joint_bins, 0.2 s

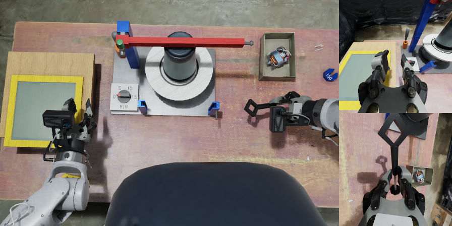R joints -36 -15 11 -93 -83 -36 -12, 386 -289 118, 26 56 -78, 93 6 36, 15. L joints 115 -42 -66 -123 50 38 12, 360 270 208, 97 0 -26, 0 -100 0, 30. Camera 188 23 1067, 17 0 -98, 3 -100 0

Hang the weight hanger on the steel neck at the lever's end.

123 131 127 143 133 133 93 0 128 128 128 128 128 128 128 67
